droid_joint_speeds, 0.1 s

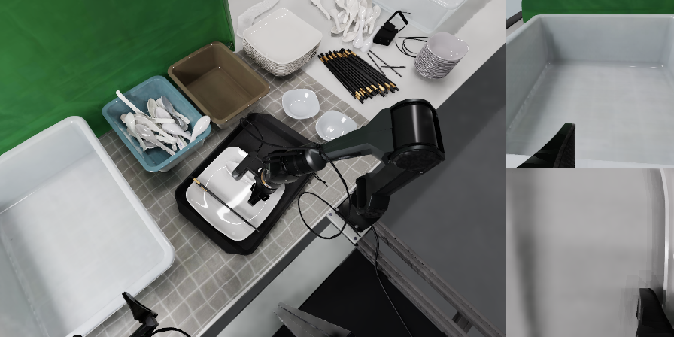R joints 40 90 -38 -11 32 40, 219 -139 32, 20 4 -98, 17 -99 0, 26. L joints 3 1 -3 -3 16 5, 184 305 193, 98 4 -18, 3 -100 -2, 98. Camera 34 60 774, 31 -28 -91, -66 -75 0

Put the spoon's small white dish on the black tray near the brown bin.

[0.02, -0.37, -0.11, 0.12, 0.47, -0.08, 0.74, 0.00, 0.00, 0.00, 0.00, 0.00, 0.00, 0.00]
